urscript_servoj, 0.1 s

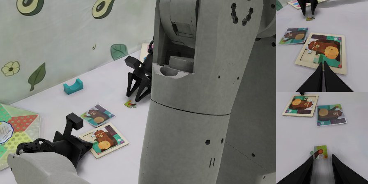R joints -7 -20 23 87 20 -12 77, 477 -34 22, -9 73 -68, 100 6 -8, 38. L joints -16 25 1 -94 -3 -8 77, 382 206 17, 12 -89 -45, -99 -13 -1, 4. Camera -329 611 823, 61 -51 -61, -64 -77 0
servoj([-0.1262, -0.3431, 0.4002, 1.5205, 0.3428, -0.2141, 1.3495]) # right
rq_move(149) # right
servoj([-0.2773, 0.4325, 0.0133, -1.6340, -0.0437, -0.1478, 1.3474]) # left
rq_move(245) # left

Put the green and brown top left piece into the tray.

servoj([-0.1235, -0.3418, 0.4024, 1.5201, 0.3432, -0.2138, 1.3467]) # right
rq_move(145) # right
servoj([-0.2792, 0.4330, 0.0117, -1.6351, -0.0474, -0.1349, 1.3467]) # left
rq_move(244) # left
